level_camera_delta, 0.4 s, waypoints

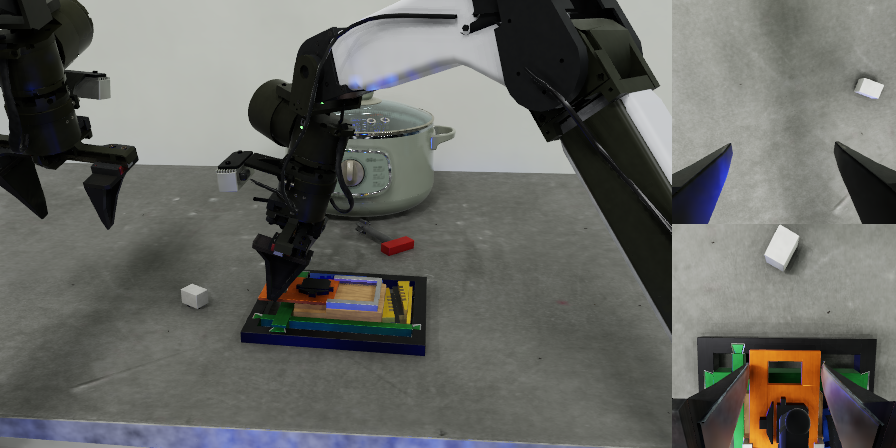R -62 330 665, -27 96 3, 14 1 99, 56. L -278 246 652, 2 97 26, 97 5 -26, 77. Camera 368, 0 37 93, 100 0 0

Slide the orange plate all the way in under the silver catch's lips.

R507501499500499498490 L500500500500500500499
